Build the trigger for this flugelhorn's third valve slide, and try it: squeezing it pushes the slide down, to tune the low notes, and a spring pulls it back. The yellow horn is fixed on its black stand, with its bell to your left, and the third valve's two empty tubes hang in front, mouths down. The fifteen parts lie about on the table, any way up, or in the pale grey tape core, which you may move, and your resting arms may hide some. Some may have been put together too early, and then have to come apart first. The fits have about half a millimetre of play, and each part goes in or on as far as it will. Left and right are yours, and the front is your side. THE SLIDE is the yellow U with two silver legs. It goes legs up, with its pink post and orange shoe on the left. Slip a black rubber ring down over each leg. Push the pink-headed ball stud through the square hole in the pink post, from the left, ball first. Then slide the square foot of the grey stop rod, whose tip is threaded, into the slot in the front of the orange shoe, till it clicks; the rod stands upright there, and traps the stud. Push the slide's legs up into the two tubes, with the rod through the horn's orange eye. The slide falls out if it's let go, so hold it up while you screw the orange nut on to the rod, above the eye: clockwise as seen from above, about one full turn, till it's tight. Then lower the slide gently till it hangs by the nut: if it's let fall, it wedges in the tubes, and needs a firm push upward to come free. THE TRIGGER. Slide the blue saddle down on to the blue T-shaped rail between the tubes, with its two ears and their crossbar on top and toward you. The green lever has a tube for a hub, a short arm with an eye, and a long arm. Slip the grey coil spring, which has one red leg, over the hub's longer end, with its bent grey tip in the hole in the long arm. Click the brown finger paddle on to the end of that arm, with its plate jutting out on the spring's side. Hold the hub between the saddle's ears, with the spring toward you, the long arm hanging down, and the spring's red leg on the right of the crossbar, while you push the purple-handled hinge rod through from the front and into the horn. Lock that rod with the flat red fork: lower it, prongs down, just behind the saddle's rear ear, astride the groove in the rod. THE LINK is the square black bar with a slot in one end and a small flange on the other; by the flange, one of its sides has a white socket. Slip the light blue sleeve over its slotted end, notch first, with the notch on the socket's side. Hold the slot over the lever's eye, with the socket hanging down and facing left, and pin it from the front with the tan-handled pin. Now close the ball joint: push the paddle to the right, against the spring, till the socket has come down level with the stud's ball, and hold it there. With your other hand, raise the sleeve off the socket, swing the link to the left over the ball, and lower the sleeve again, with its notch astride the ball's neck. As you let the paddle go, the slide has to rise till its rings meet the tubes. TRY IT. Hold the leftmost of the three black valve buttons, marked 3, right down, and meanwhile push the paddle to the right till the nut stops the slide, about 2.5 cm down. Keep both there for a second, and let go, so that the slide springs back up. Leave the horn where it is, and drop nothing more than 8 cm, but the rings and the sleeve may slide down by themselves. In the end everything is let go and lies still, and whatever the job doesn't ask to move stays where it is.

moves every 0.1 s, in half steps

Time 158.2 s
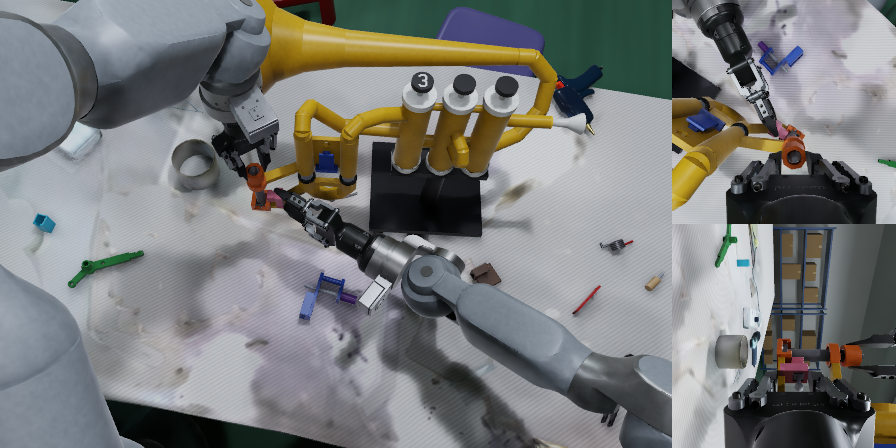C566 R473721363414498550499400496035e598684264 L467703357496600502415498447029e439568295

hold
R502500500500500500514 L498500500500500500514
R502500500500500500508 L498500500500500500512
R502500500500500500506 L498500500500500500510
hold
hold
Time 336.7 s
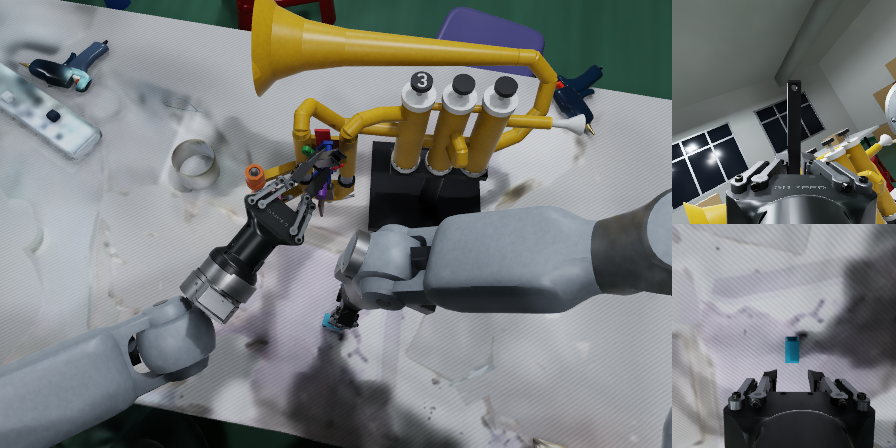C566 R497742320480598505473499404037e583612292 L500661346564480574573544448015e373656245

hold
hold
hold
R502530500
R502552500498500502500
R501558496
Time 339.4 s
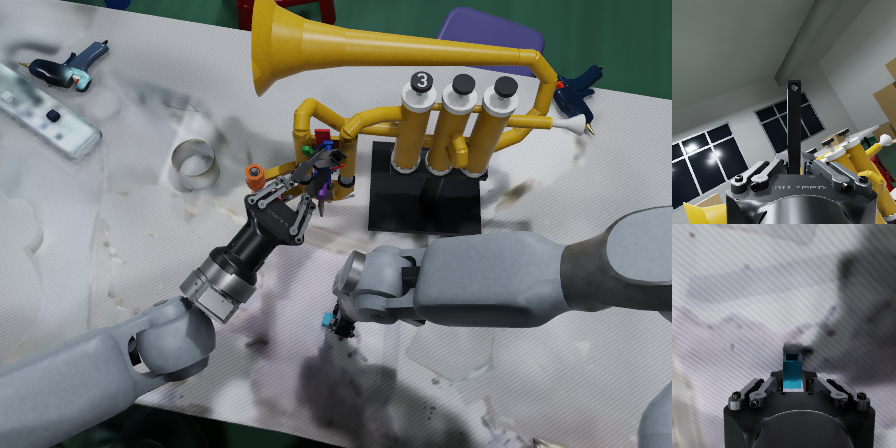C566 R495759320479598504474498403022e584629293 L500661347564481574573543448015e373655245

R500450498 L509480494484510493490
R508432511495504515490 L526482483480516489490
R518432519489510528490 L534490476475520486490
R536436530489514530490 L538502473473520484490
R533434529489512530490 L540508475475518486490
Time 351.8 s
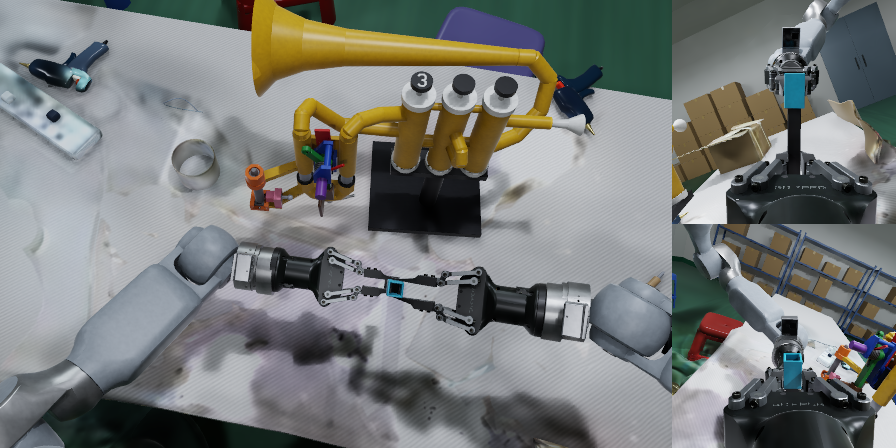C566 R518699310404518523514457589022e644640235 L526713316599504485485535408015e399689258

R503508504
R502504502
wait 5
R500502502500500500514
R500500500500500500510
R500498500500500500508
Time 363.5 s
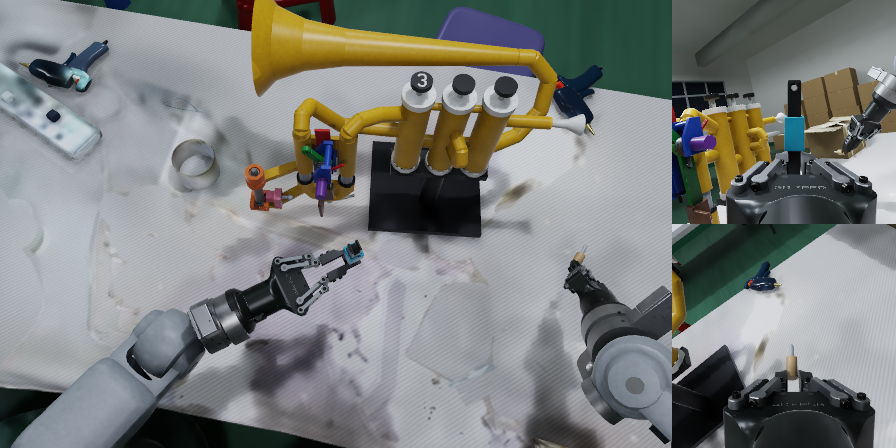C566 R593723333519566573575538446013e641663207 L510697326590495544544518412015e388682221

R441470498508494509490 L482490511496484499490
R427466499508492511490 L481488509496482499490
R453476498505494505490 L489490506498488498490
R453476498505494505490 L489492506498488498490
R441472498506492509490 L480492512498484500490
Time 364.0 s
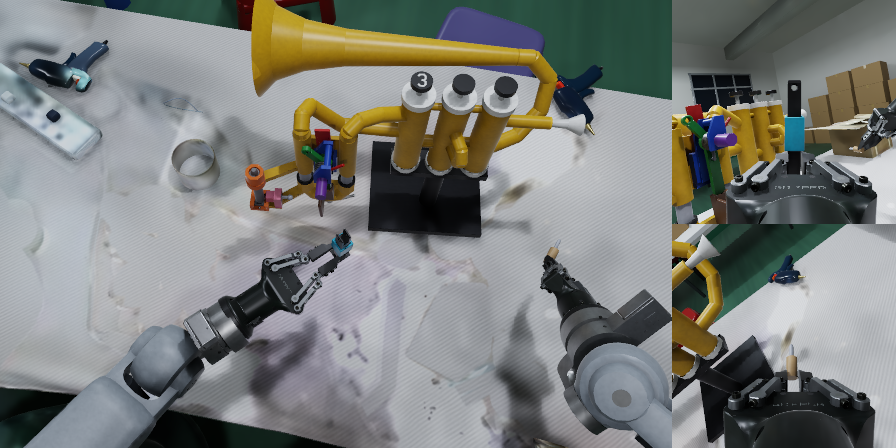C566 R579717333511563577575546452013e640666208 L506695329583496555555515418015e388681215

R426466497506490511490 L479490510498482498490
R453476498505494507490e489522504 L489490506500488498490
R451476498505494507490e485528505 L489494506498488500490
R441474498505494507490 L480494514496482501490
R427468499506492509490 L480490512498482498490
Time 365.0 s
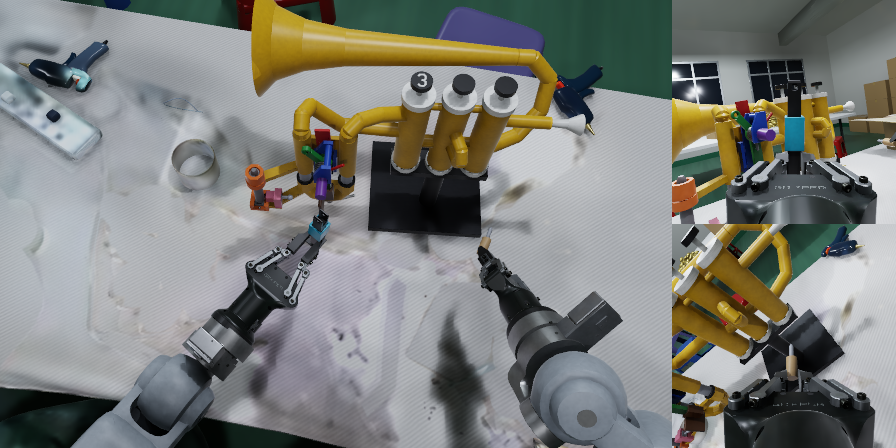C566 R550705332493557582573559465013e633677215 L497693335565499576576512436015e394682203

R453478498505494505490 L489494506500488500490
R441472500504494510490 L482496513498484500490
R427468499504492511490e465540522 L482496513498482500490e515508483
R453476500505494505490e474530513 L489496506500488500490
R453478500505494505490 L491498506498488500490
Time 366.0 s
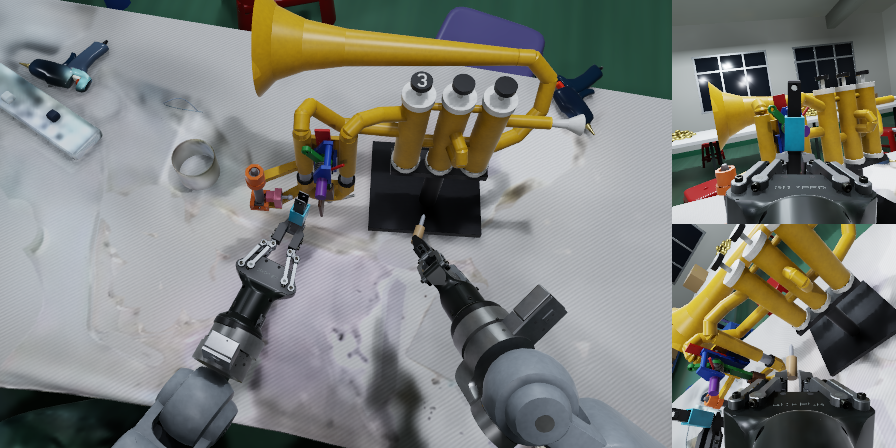C566 R524695331478551583569569476013e621688225 L489693341544502590589513456015e402687197

R430472504506490509490e456532526 L487500517498482502490
R456482502503494506490e468524516 L492498512500488500490
R456482504501494506490 L492498512500488500490
R444478506503492506490 L487504519500484502490
R432472506503490508490 L485504521500482502490
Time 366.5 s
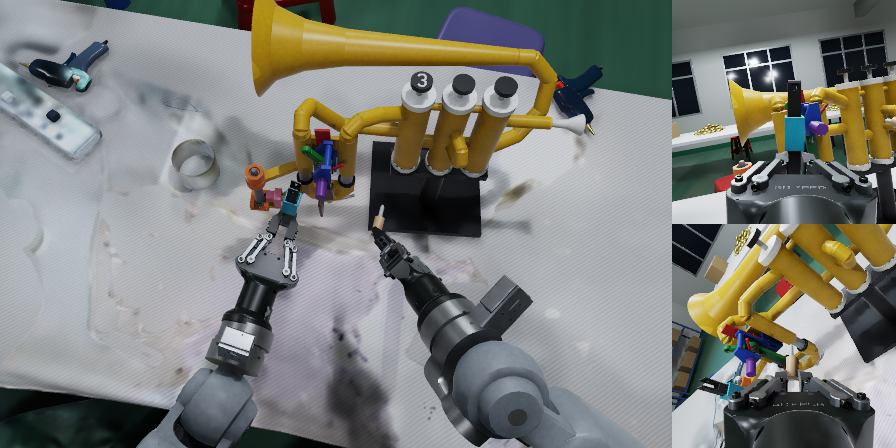C566 R508688332467546583565574484013e612694233 L484693346529503596595514471015e410693196

R456482504503494506490 L490506514498488502490
R457482508503494506490e467516518 L493508517498488502490
R443480510503492506490 L488510526500484502490
R433472512503490508490 L489514528500482502490
R457482510503494506490 L493512517500488502490e512516522
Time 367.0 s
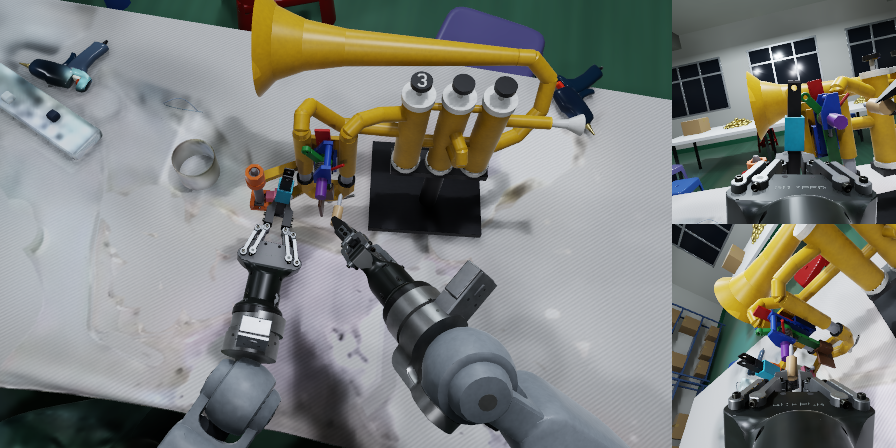C566 R494683334459542581562578491013e602698240 L481695352516504599597516484015e418699199

R462484517503494506490 L500512524500492500490e504516534
R459484523501492506490 L502514532500492502490
R459482523501492504490 L500516533500492502490
R471484521503494504490 L501514526498494502490
R474486517503494504490 L500510522498494502490e501510530
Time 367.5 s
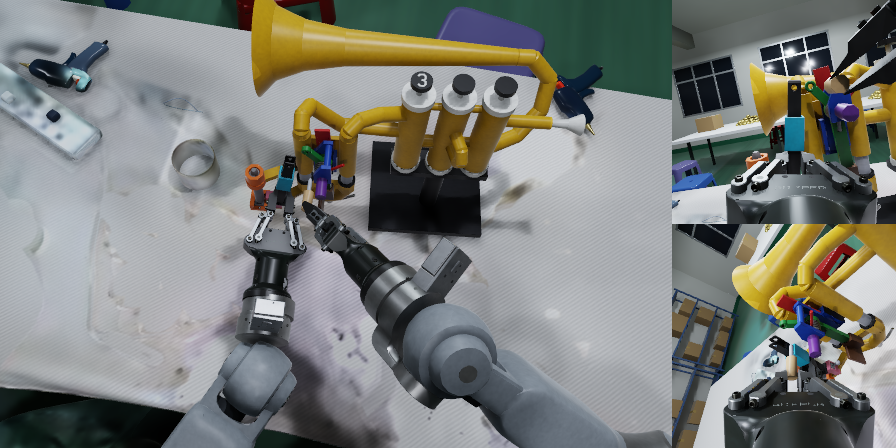C566 R485680337452539579559581495013e597698245 L481698359510504599598518489015e421703206

R488494512 L500504514e490504526
R496494515 L504504511
R501496516 L502504512
R501494518500500502490 L502502512
R501494516 L502502510
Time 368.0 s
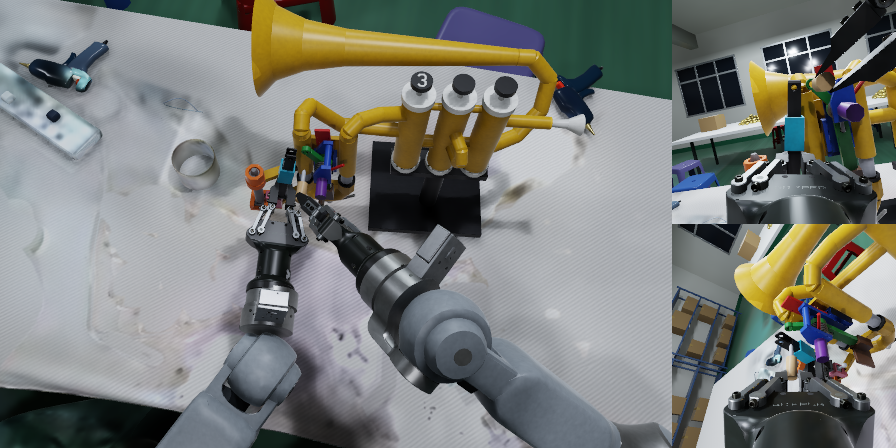C566 R483679340451539578558581496013e596697248 L481699362508504600598518491015e420704210

R503496516e513486514 L502500510e491500518
R500496514502498502490e515484516 L502500510e489500520
R505498515 L502500510
R506502511 L501502508
R505500505 L501502504
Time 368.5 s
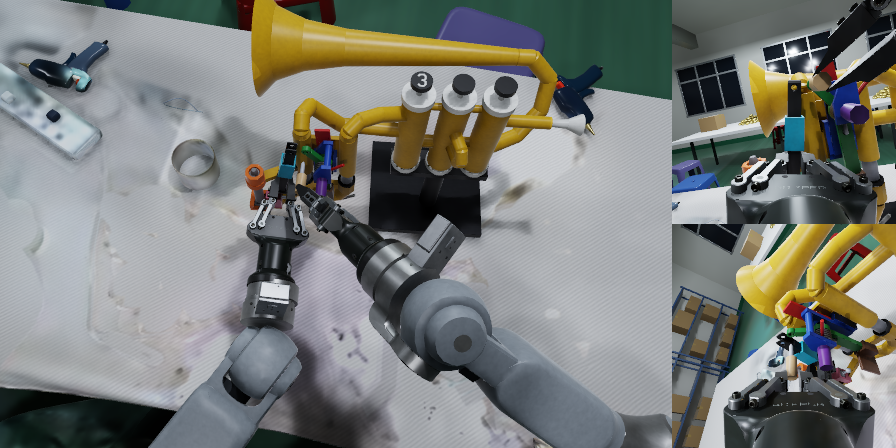C566 R482679344450538578557582497013e597695250 L481699364508504600598518491015e419704214

R502498502
hold
R504498501
R504498501
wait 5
L504500499502500500490
L508500501
L506500499
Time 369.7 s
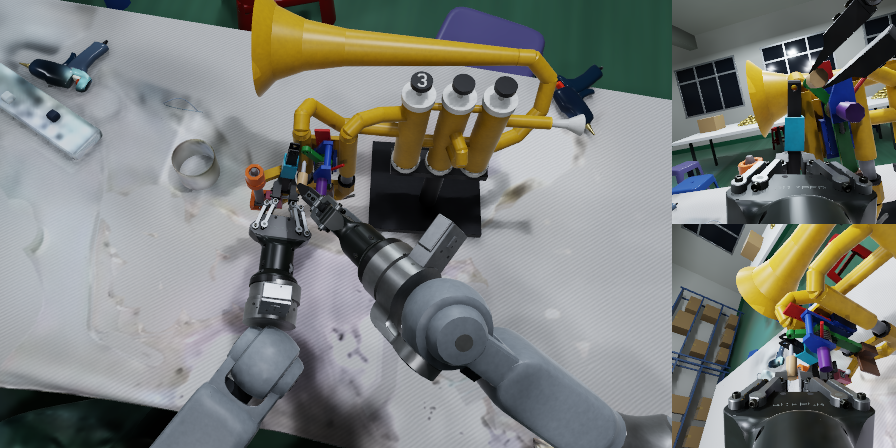C566 R483679344450537578557582498013e598695250 L482699365509504600598518491015e419704214

L504498499
hold
hold
L502498500
Le493498509
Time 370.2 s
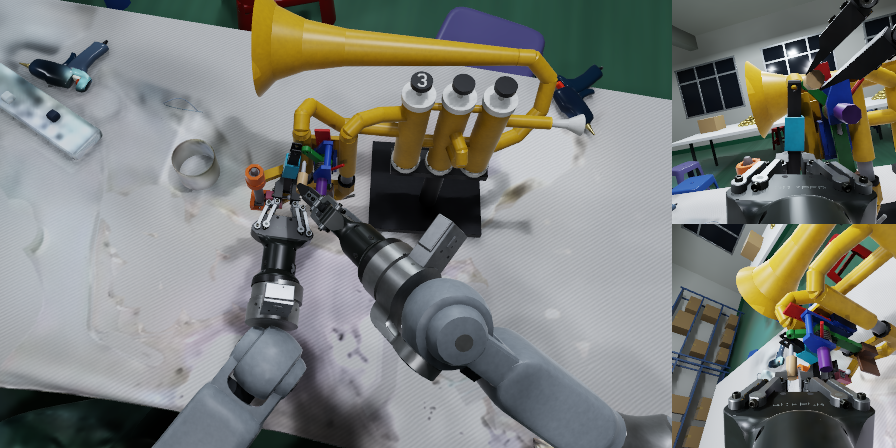C566 R483679344450537578557582498013e598695250 L483699364508504600598518491015e420705214

Le492498510
L502500500
hold
L502500500
L506500501
L510500500
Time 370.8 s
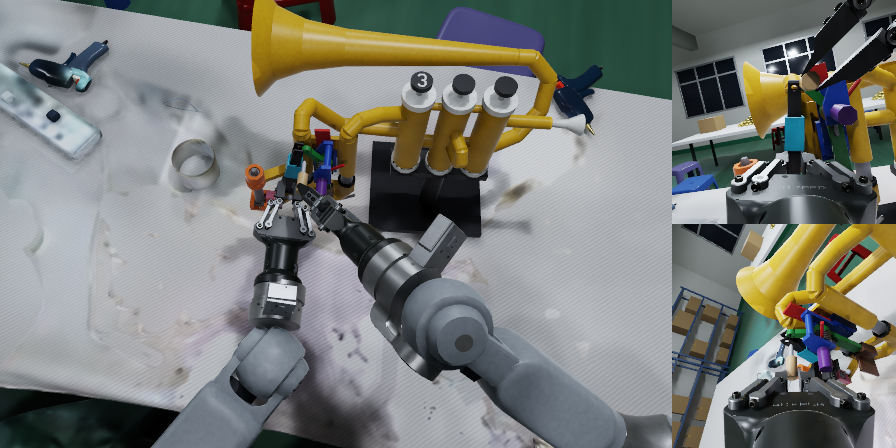C566 R483679344450537578557582498013e598695250 L484699364508504600598518491015e419705215

L510500498
L506500499
hold
hold
hold
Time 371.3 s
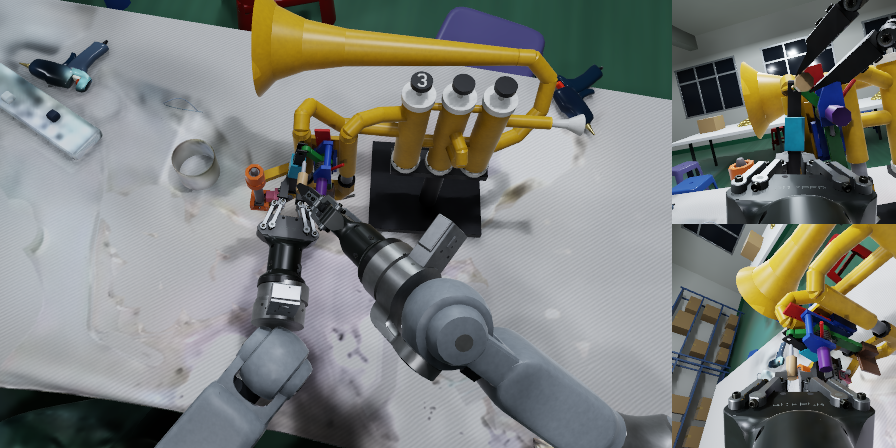C566 R483679344450537578557582498013e598695250 L485699364508504600598518491015e420705216

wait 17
L504500499
L506500499
L508500499
L508500501
L506500501
Le493498507
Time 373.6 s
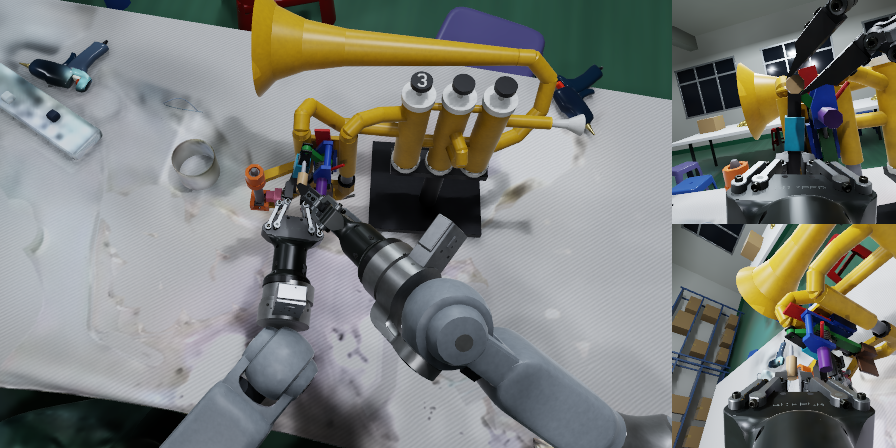C566 R483679344450537578557582498013e598695250 L487699364508503600598518491015e421706216

Le491498506
hold
hold
hold
R501500506
R504500511
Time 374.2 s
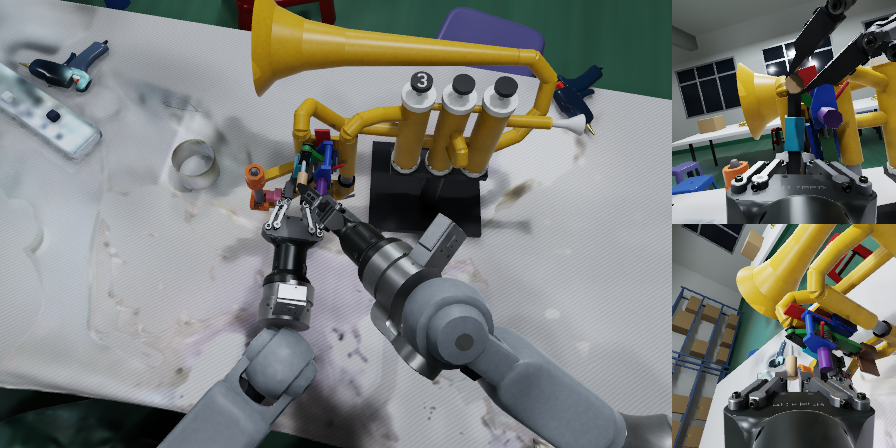C566 R483678344450537578557582498013e598695250 L487699364508503600598518491015e420706217

R507500515502500498490
R504502511
R502502510
R501502508e510490508
R501500506e512488508
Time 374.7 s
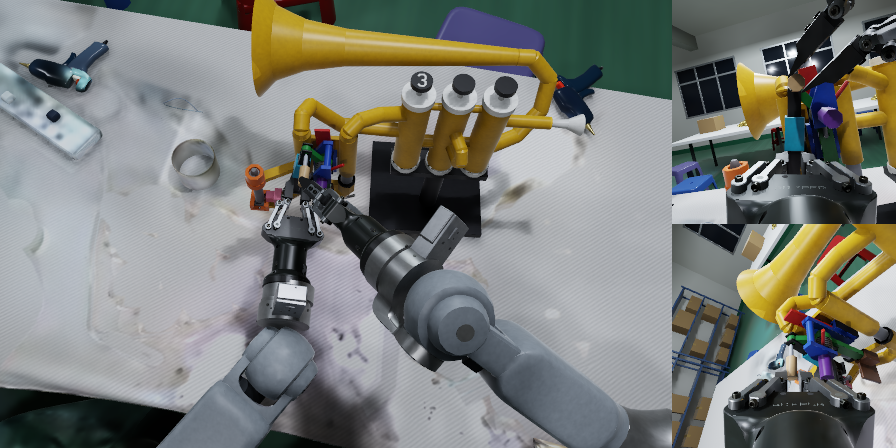C566 R483678346450537578558582498013e599694251 L487699364508504600598518491015e420705217

R501502504
R500504502
R500504502
R501504504
R501502504
hold
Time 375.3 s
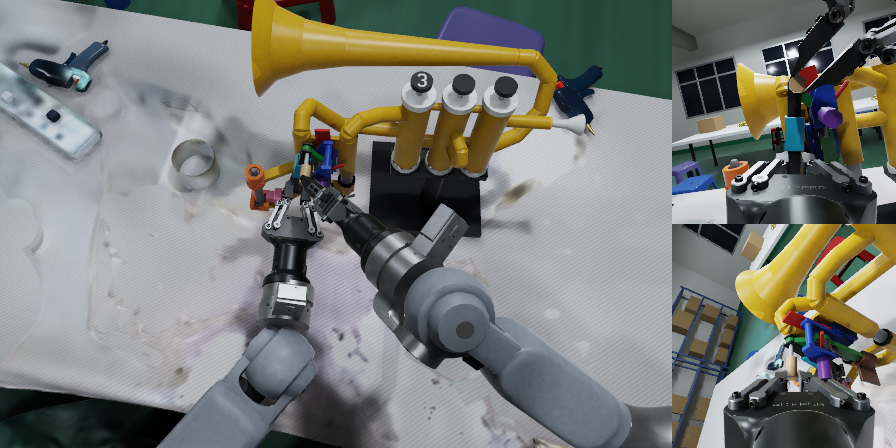C566 R484679347450537578558581498013e599693252 L487699364508504600598518491015e420705217

R499500508e508488511
R500500512e508486513
R503500516
R503500516
R503500516
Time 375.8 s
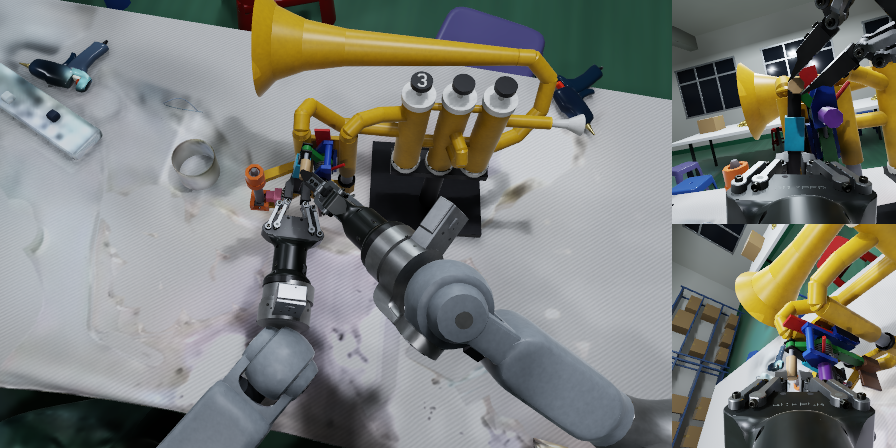C566 R484679349450537578558581499013e600691254 L487699364508503600598518491015e420705217

R503500516
R501500518
R501500516
R502500510
R501500504e505492505
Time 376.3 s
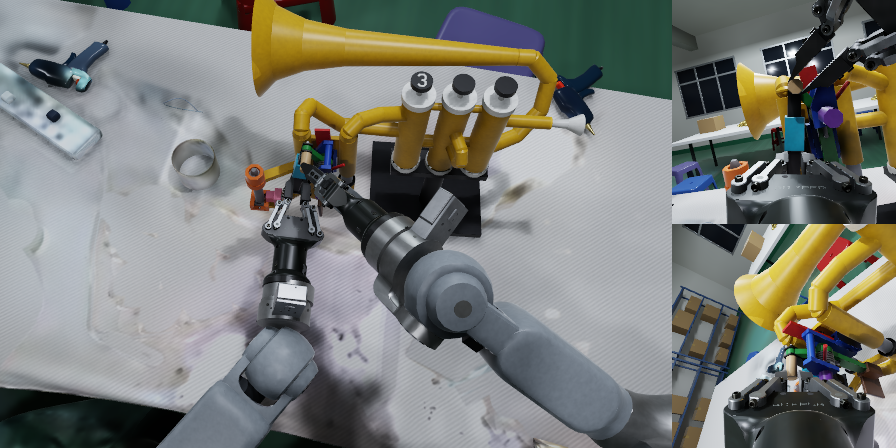C566 R484679352450537578558582498013e600690255 L487699364508504600598518491015e420705217

Re507492505
R503500504
R503500504
hold
R500500502500500500514
R500500502500500500510
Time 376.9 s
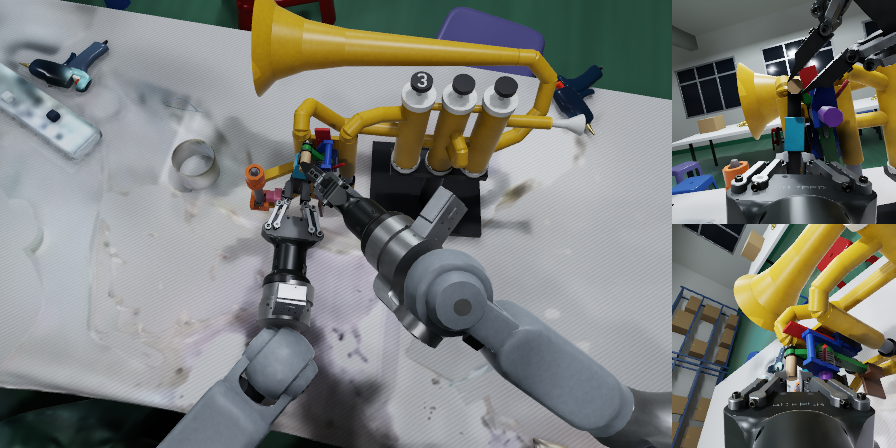C566 R484679352450537578558581498014e600689256 L487699364508504600598518491015e420705217

R500500500500500500508
hold
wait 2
R506496489
R513490480
R513488480
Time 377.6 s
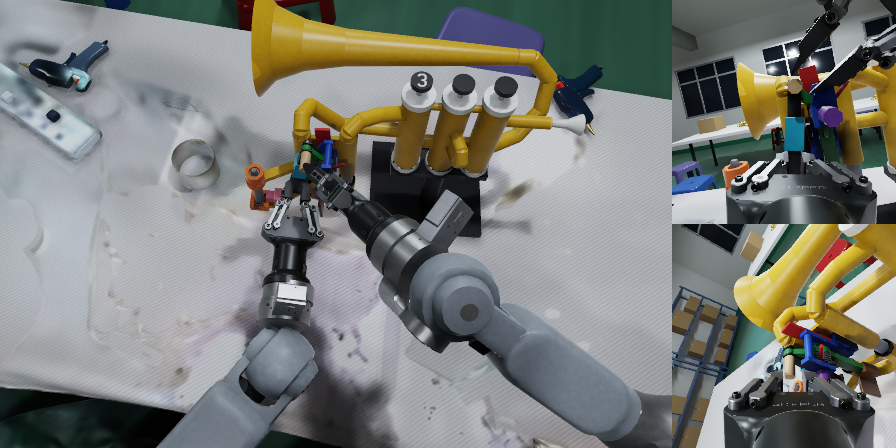C566 R486678350450538578558581498022e602689255 L487699364508504600598518491015e420705217

R506490489
R507494491 L500500500500500500516
R506494489 L500500500500500500516
R506494489 L500500500500500500514
R506492489 L500500500500500500505
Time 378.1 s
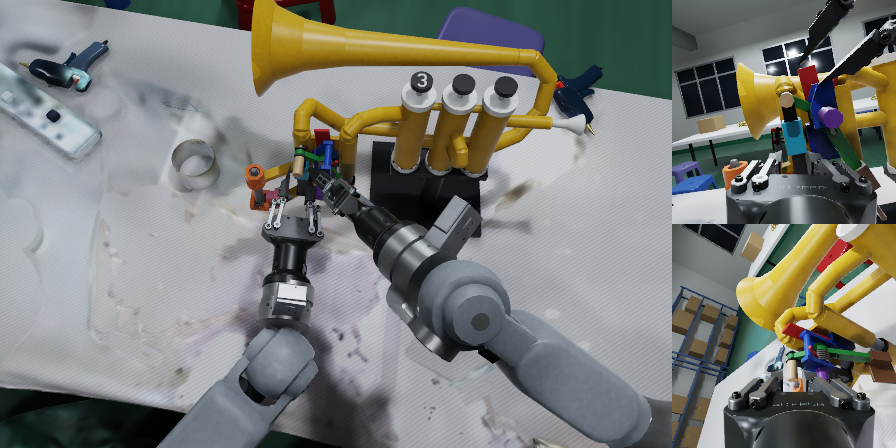C566 R487676348450537578558581498022e604689254 L487699364508504600598518491029e420705217

R506492489 Le491498508
R506494489 Le491498508
R505496491
R501498496
hold
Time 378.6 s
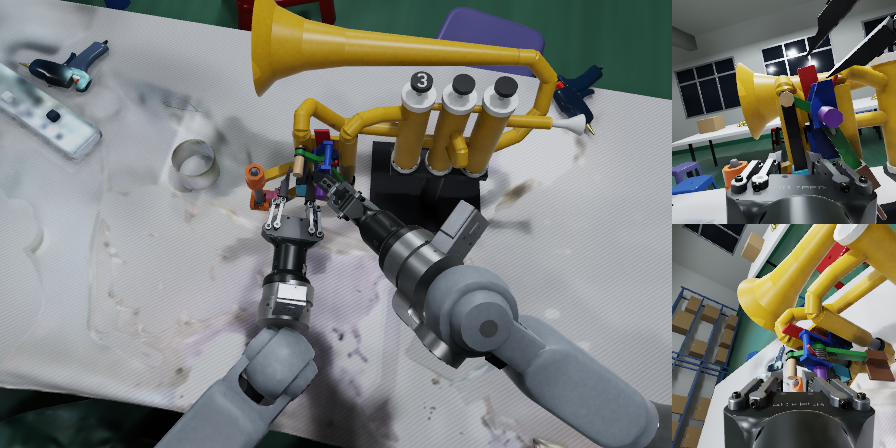C566 R489675346450537578558581498022e606688252 L487699364508504600598518491029e419705218

hold
hold
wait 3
R498490476504500499477 L498500488
R498482452506500497477 L498500474
R500492431511500494487 L498502464
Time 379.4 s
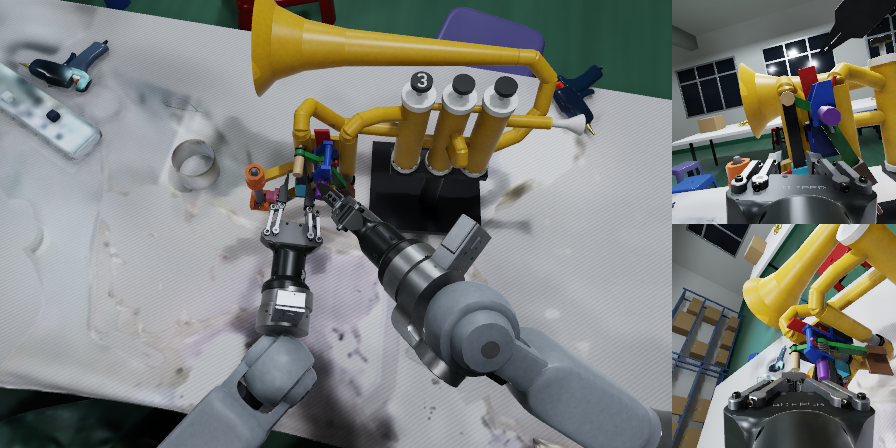C566 R489674342451536579559581500000e606689251 L486699362508504600598518491029e418704216

R503502426517500491500 L497500462
R502514429515498491500 L498500466
R505530438521500490500e522518437 L500508465499500496509
R510548443524502488500e525518423 L498518464499500492509
R504552455512500490500 L499518474499500494506
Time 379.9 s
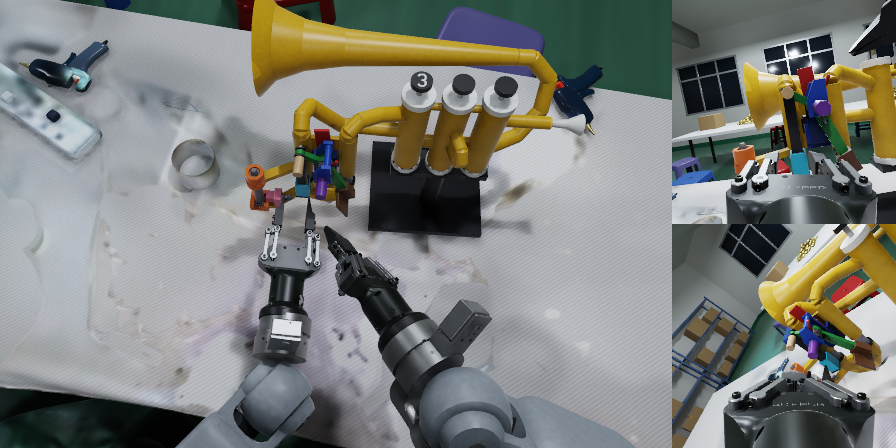C566 R491679326455523586566573514000e612692237 L486701352508503600599515491037e416701209

R505554471514498489500 L499526484499500492500
R511560480524500486500 L498540486498500488500
R511566484512502488500 L498540488497500492500
R508566499512502490500 L499536494497500494500
R508566513522502488500 L501538496498500490500
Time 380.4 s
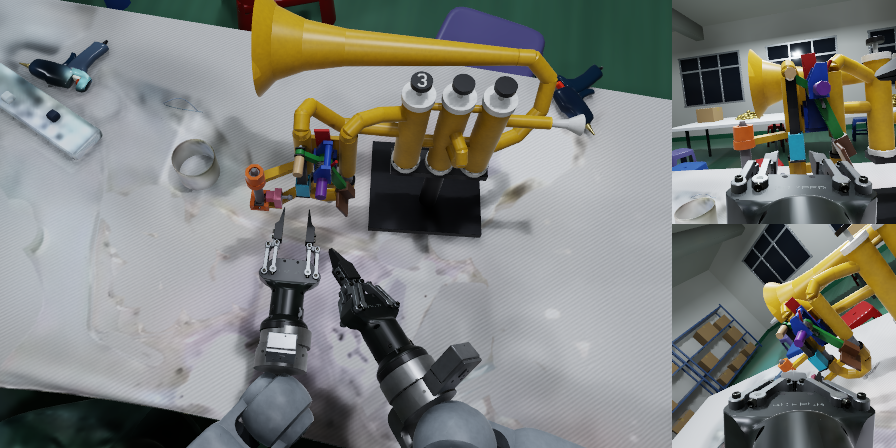C566 R493689323458510590572564527000e616693228 L485707350509503600599506491037e416700206

R510578512514502487500e497510470 L501540496496500490500
R508570525512502488500e489514482 L500538498496500490500
R507562539514502489500 L500534500496500490500e497502507
R504564544515502491500 L500536500496500490500e495502509
R501558551513502492500 L500520500
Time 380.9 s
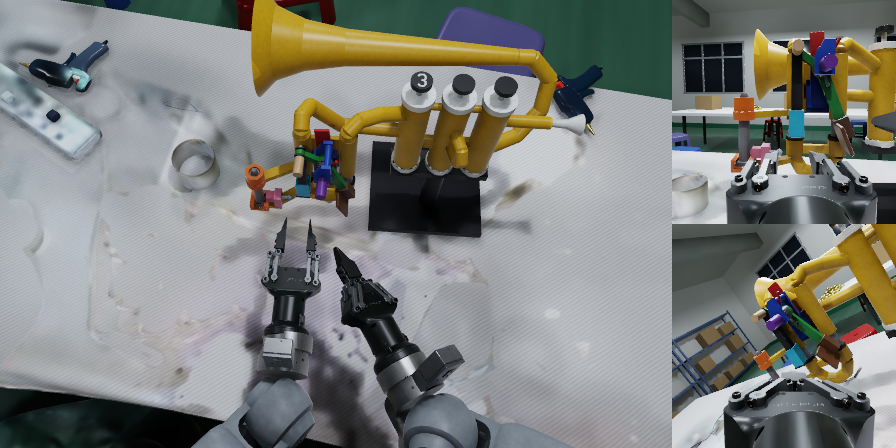C566 R494705331459501591578553534000e613695226 L485715350509505599600497491037e416701206

R498552559509502492500 L500510500
R498542559509500492500
R496532560507500495500
R495524556e467516518
R492514548e468516514
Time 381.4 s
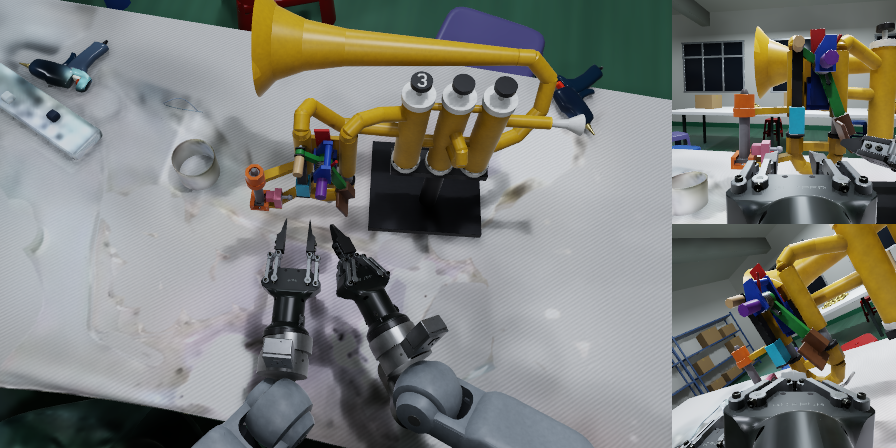C566 R492713345459497591579548537000e606698232 L485716350509505599600497491037e416701206

R494514538502502498500
R495514529
R497508519
R497502517
R495500515
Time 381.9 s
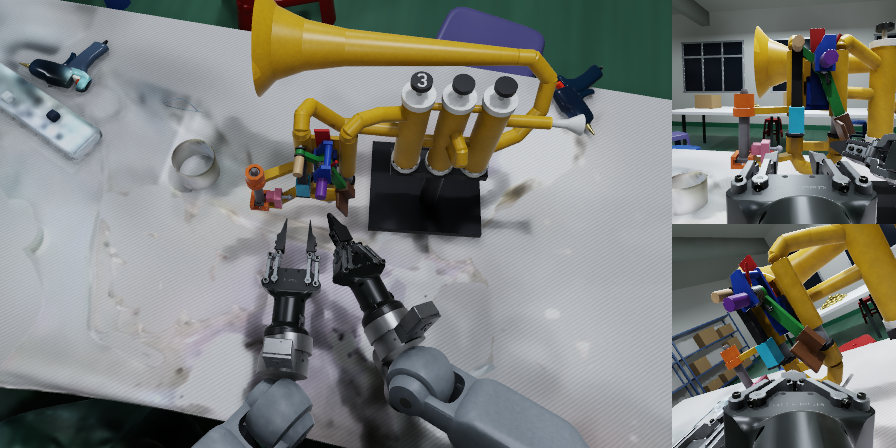C566 R491715351460497592580548536000e602700234 L485716350509505599600497491037e416701206

R493498516
R494502513
R494502513
R496502513
R494500513
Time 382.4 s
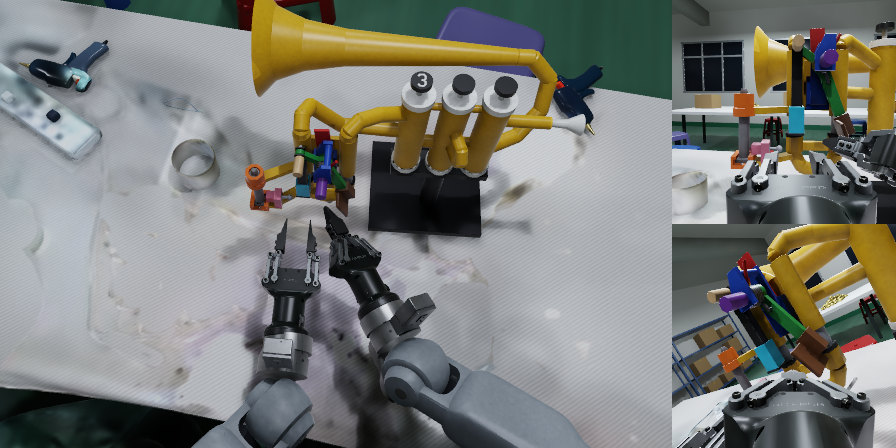C566 R490715353460497592580548536000e601700237 L485716350509505599600497491037e416701206

R497500509
R499500504 Le493498507
Le493498507
hold
hold
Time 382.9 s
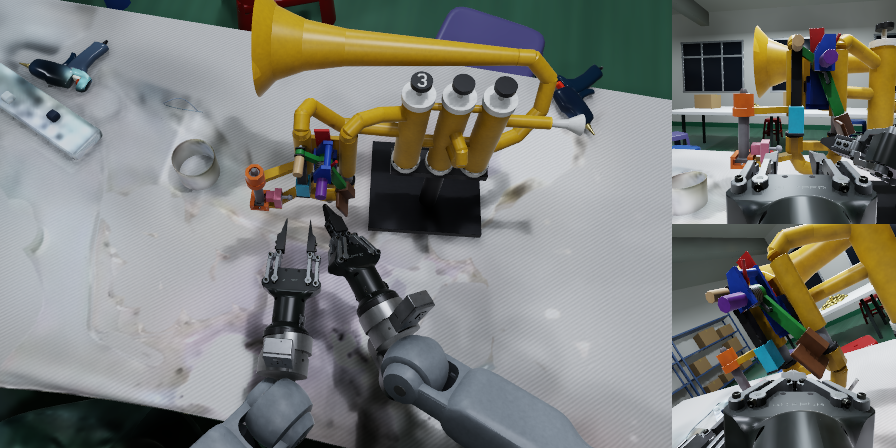C566 R489715354460497592580547537000e601700237 L485716350509505599600497491037e416701207

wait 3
R520494499
R542488497
R556482496
R556476496
R553468499
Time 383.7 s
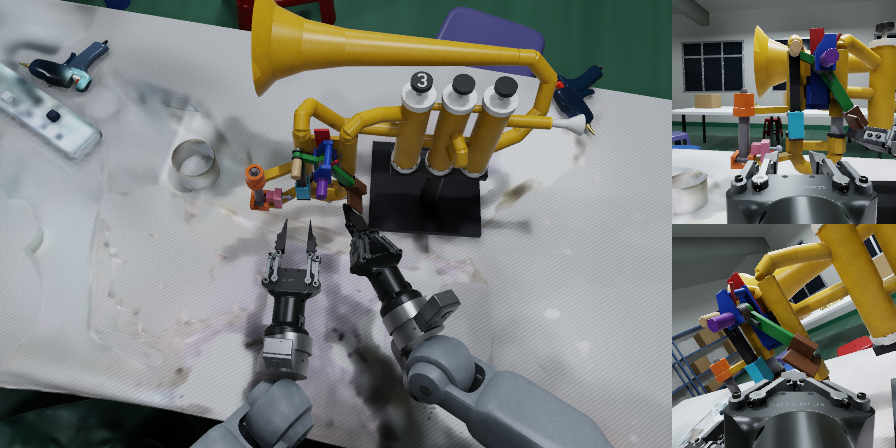C566 R499712353459498591580548537000e608696234 L485716350509505599600497491037e416701207

R551464499
R546458498e532486476
R544454498e530486476
R538448497
R532446496
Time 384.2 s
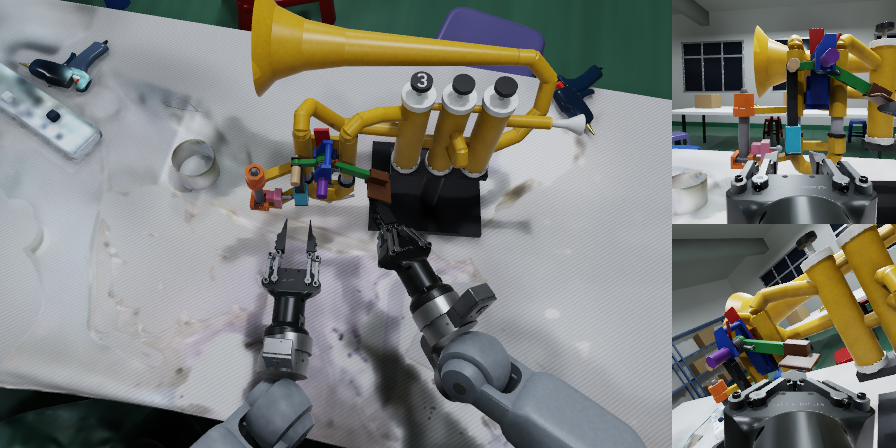C566 R509702352460498591580548536000e616692230 L485716350509505599600497491037e416701207

R520462499
R510480500
R504494501
R504494501
R504494501
R504494501
R502494502
R502496502
R502496502
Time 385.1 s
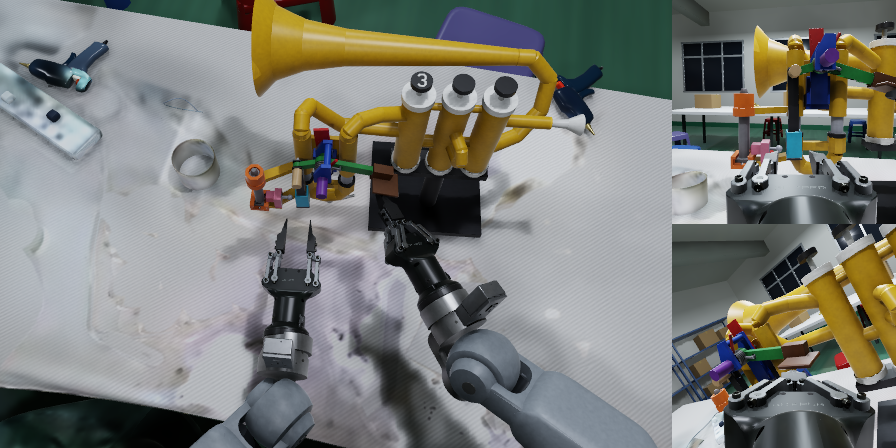C566 R510699352460497592580547537000e618691229 L485716350509505599600497491037e416701207

hold
hold
hold
hold
R498502500
R498504500
R498504500
R496506501
R496504499
R496504499
R496504499
R496504499
R496502499
R498502498
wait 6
L501494520502494500500
L504490536506490499500
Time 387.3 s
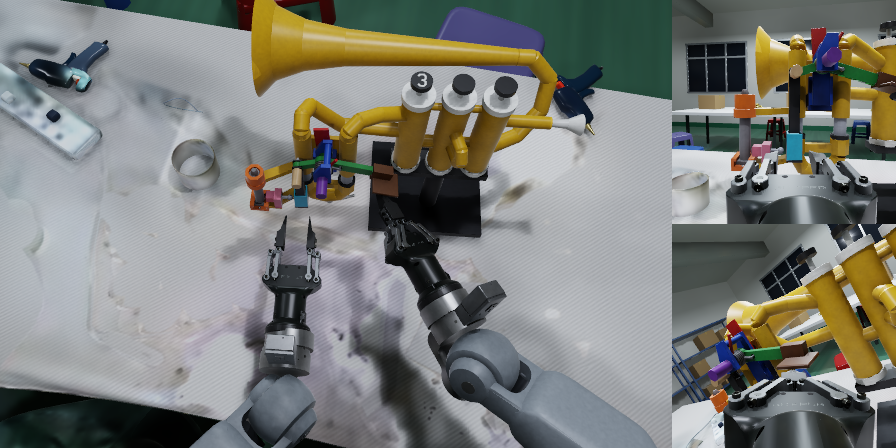C566 R510699352460497592580547537000e617691229 L485716351508504600600497492037e417702208

L508488535506490499500
L503500518
L503500516e496504525
L501502518e489502530
L501498520
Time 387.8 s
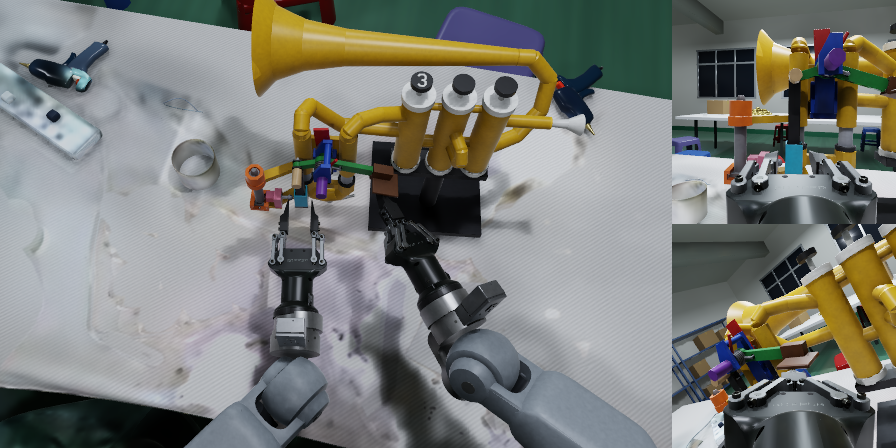C566 R510699352460497592580547537000e617691229 L486714358503501600600496497037e421705215

L501502516
L500502514
L500500512
L498500513
L498500514
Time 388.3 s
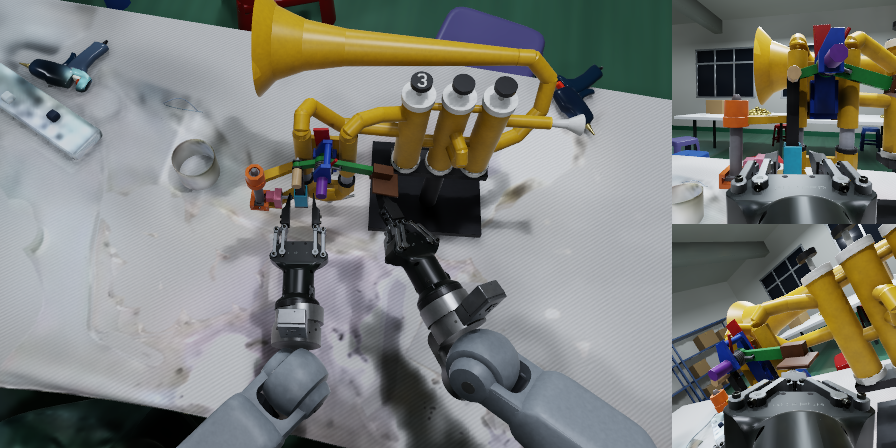C566 R510699352460497592580547537000e617691229 L486714361504502600600496497037e421706217

L498500511e495500517
L497500505500498500463e492500514
L500502502500500502463
L502502500500500500474
L500502500500500500480
